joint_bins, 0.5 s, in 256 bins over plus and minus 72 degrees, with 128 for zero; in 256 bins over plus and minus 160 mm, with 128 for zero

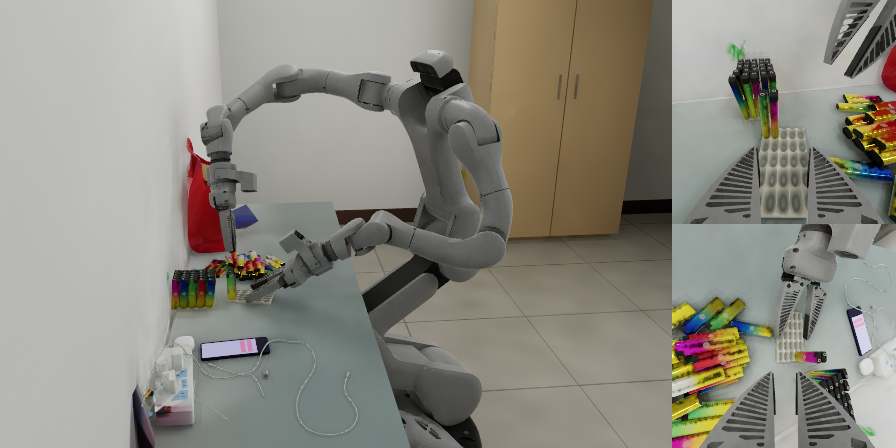R joints 32 -53 -121 -84 8 36 44, 407 -118 117, 9 49 -87, 49 74 47, 28. L joints 74 31 29 -127 -33 46 14, 383 -11 20, 72 -45 -52, -53 -85 0, 65. Base. Camera 910 1592 826, -41 -85 -34, -90 44 0

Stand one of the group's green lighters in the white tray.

128 125 132 111 177 33 143 68 128 128 128 128 128 128 128 130 128 128 128
